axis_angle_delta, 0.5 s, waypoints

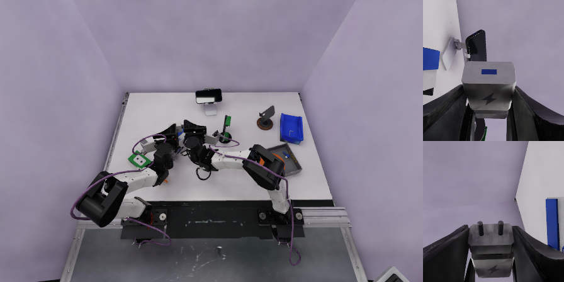R 380 117 181, 99 9 -13, -13 -1 -99, 44. L 358 182 180, 98 14 -12, 11 5 99, 48. Camera -173 11 951, 52 -1 -85, -1 -100 0

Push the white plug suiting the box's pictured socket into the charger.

right position: -0.3 1.3 -0.1; rotation: -0.84 -0.03 -0.54 0.4; gripper: 0.0
left position: 0.0 0.1 0.0; rotation: 0.33 0.84 0.42 0.1; gripper: 0.5
